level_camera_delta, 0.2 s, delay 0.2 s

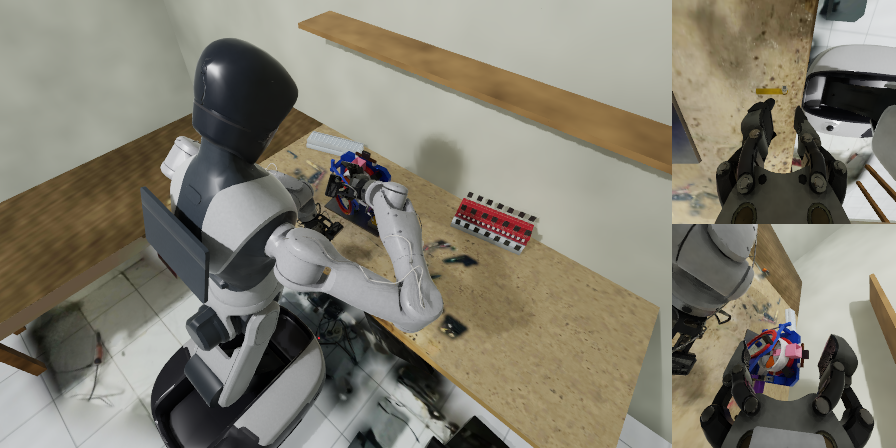R 20 772 841, -59 30 75, 27 -80 54, 100. L -54 1078 770, 33 91 -25, -59 -1 -81, 24. Camera 1164, 0 77 63, 100 0 0

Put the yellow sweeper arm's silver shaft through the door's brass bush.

R500500500500500500501 L515513488509501510501
